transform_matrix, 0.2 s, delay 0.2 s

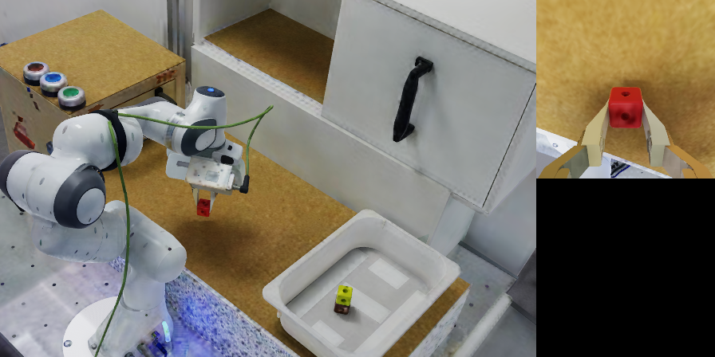R 257 51 61, -8 -5 -100, 52 -86 0, 33. Camera -634 -852 1275, 59 47 -66, 67 -74 7
matrix: 0.852 0.518 -0.083 0.257 0.515 -0.856 -0.054 0.051 -0.100 0.003 -0.995 0.061; gripper: 0.033

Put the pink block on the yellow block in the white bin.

matrix: 0.850 0.521 -0.085 0.260 0.518 -0.854 -0.055 0.001 -0.101 0.003 -0.995 0.084; gripper: 0.000
